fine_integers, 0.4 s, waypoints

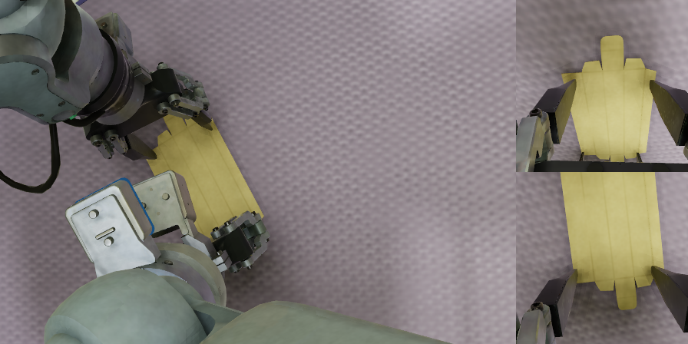R 316 26 14, 25 12 -96, 44 -90 0, 64. L 410 72 14, -14 -6 -99, 43 -90 -1, 63. Camera 307 -198 707, 10 26 -96, 3 -97 -26
31647,2601,1422,-29731,-6815,-4135,6432,40958,7156,1432,30249,6929,-2419,6260

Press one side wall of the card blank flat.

31855,2491,1438,-29714,-6795,-4161,6484,41051,6898,1549,30186,6919,-2404,6275
